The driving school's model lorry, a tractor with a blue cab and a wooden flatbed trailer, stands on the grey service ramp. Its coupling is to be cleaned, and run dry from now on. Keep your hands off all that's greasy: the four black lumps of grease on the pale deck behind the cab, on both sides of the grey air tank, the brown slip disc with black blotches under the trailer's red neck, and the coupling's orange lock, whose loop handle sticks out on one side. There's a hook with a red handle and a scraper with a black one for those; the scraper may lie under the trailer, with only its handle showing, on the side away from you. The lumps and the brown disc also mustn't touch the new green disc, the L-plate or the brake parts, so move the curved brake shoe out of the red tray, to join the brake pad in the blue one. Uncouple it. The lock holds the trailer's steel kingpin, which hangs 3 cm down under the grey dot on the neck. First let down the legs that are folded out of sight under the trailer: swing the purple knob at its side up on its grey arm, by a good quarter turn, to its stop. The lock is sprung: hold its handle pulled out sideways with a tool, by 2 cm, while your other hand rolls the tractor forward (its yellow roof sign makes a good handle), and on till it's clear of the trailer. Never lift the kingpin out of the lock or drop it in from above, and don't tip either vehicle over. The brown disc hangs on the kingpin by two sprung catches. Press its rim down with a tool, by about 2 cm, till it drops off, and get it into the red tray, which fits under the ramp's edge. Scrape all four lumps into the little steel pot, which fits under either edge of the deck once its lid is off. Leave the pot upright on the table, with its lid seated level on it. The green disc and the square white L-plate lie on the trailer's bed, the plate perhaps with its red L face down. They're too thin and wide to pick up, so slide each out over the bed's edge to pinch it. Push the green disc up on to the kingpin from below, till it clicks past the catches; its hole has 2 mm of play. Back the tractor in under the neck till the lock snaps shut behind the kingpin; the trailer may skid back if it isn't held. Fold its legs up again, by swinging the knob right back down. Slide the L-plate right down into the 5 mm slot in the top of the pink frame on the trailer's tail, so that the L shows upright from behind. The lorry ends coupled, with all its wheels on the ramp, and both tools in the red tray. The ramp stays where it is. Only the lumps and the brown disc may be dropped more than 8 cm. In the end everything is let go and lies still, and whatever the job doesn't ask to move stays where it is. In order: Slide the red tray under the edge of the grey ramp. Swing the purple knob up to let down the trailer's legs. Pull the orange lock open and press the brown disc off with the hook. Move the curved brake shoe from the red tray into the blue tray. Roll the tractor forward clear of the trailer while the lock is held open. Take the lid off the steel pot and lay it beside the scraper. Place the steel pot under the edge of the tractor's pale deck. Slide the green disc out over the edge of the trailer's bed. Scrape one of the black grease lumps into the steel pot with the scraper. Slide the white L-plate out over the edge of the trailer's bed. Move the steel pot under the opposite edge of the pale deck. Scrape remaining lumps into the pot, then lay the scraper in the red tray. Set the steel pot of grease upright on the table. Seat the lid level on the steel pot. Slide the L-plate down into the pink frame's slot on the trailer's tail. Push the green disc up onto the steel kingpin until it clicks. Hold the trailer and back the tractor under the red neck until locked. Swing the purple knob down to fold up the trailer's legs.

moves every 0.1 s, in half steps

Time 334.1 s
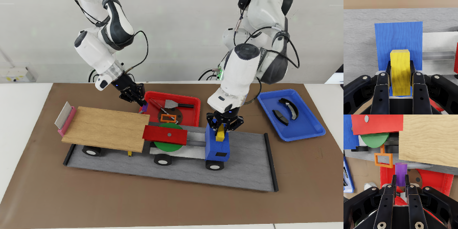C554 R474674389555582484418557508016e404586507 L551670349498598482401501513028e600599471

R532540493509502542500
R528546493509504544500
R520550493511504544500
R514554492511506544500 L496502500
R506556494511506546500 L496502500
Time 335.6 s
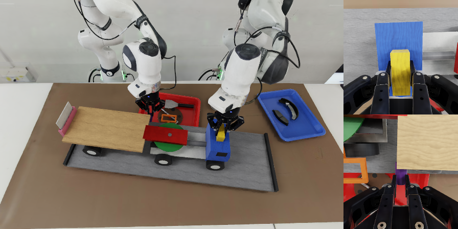C554 R479693389497600492400498509016e416589487 L551670349498598482401501512028e600599471

R476520495502508512500 L496502500
R476520495500508510500 L496502500500502500532
R476520495500508510500 L496502500500500500532
R476496497500508500500 L496502500500500500532
R474472497498508490500 L492498496498502502523
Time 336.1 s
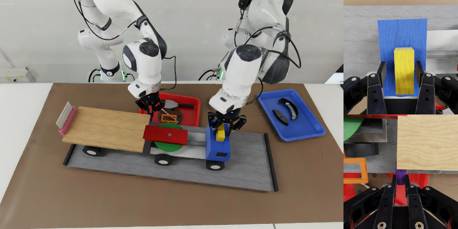C554 R479693388498600493400498509016e416589488 L553670350499599483401501512054e601599471

R472440501497508478500 L486470498496502502511
R470408503493504466500 L482442499
R459382517491504468500 L482412509
R449372531491504474500 L481388517496504504500
R442368554492504486519 L481372539496504504500
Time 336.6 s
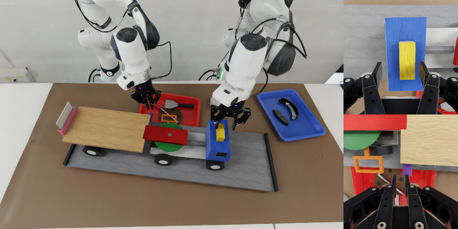C554 R480676388518598491403519511016e412587497 L554661352500599484401502510060e601597474

R440368572496502494519 L482366556496506504500
R444386572498502500533 L483394550494506504500
R448410563500502502521 L485424534494506504500
R455434549500504502514 L483454518494506502500
R459454535502504502505 L484476508496506502500
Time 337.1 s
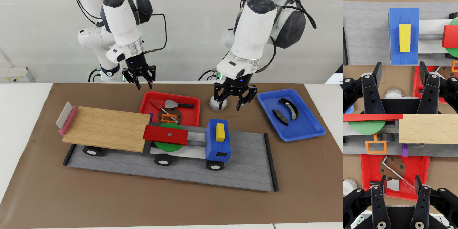C554 R475657398521597489403522510050e407587512 L555644361500599483401502510060e602594482

R463466527 L482486503496506504500
R467474521 L482488501496506504500
R469474519502504502506 L482488499496506504500
R469474517502504502506 L482488499496506502500
R469474519502504502506 L482488499496506502500
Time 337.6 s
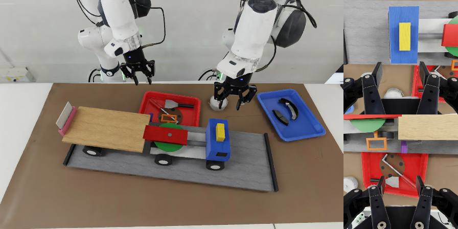C554 R474653400521597489403522510055e406587515 L555644361500599484400501510060e602594482

R469474519 L482486499496506502500
R469474521 L482486497496506502500
R469476519 L482486497496506502500
R469480517 L482486495494506502500
R472486515 L482486495494506504500
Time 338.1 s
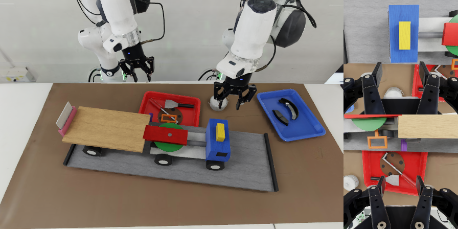C554 R473650401521597489403522510055e406587516 L555644362500599484401501510060e602594482

R472490513 L482486495494506504500
R472492511 L482486495494506504500
R472492511 L482486495494506502500
R472492511 L480486495494506502500
R472492511 L482488493494506502500
R474492513 L486490494494506502500
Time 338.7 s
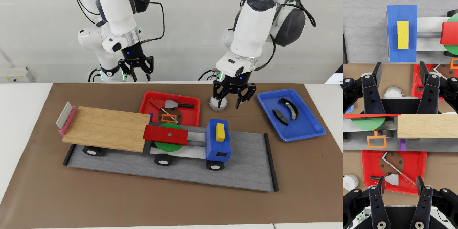C554 R472650401521597490403522510055e406587516 L554643362499599484401501511060e602593482

R476492511 L488492492496504502500
R482494507 L488492492496504502500
R488498506 L488492492496504502500
R488502504 L488492492496504502500
R488502504 L488492492496504502500
R488502504 L488492492496504502500
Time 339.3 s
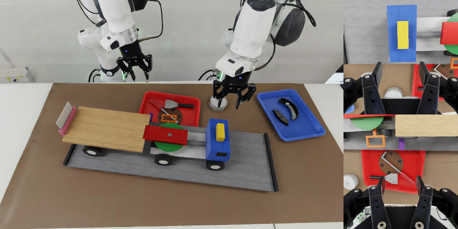C554 R471649402521597490403522511055e405587517 L554643362499599484401501511060e602593482

R488502504 L488492492496504502500
R488502504 L490492492
R488502504 L494494494
R490502504 L496496494
R492502504 L498496494
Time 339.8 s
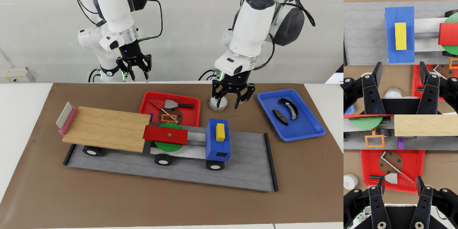C554 R470649402520597490403522511055e405587518 L553643362499599483401501513060e602593482

R494502502 L498496494
R494504502 L498496494
R494504502 L496496494
R494504502 L496496496
R494504502 L496498496
R496504502 L496498496
R496502502 L498498496
L498498496
L498500496
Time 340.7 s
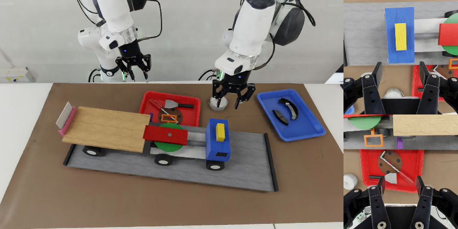C554 R470649403520597490403521512055e405587518 L553642361499598482401501513060e602593482

L498500496
L498500496
L496500496
L496500496
L498500498
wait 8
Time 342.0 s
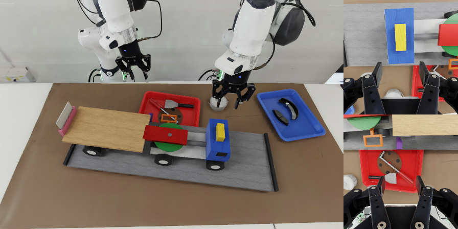C554 R470649403520597490403521512055e405587518 L553642361498598482401501513060e602593482

done
